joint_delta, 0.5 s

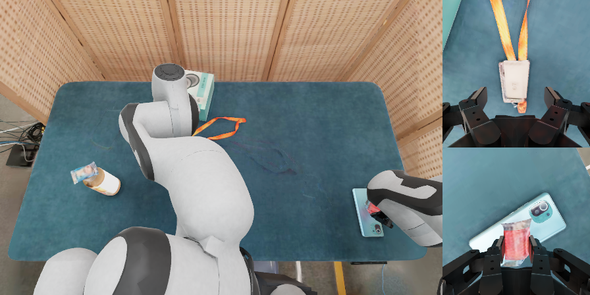R joints -21 6 -19 -152 5 157 27, 322 -525 61, -1 0 -100, -90 43 1, 31. L joints 97 -46 -107 -129 -45 126 38, 493 194 88, -9 18 -98, -88 -47 0, 77. Camera 166 -19 859, 37 3 -93, 10 -99 1

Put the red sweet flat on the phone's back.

R498498505499500500502485 L500503502496500500503501
